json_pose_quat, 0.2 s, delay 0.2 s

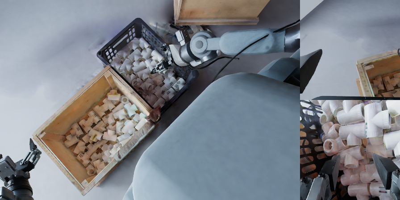R 340 -232 168, 35 41 -84, -24 -83 -51, 50. L 428 333 395, 81 -20 -55, -25 -97 -2, 101. Camera 108 38 1188, 15 -15 -98, -70 -71 0
{"right": {"position": [0.340, -0.232, 0.168], "rotation": [0.243, -0.946, 0.161, -0.142], "gripper": 0.050}, "left": {"position": [0.428, 0.333, 0.395], "rotation": [0.053, 0.872, -0.117, 0.472], "gripper": 0.101}}

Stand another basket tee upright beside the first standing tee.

{"right": {"position": [0.342, -0.228, 0.158], "rotation": [0.253, -0.942, 0.173, -0.135], "gripper": 0.052}}
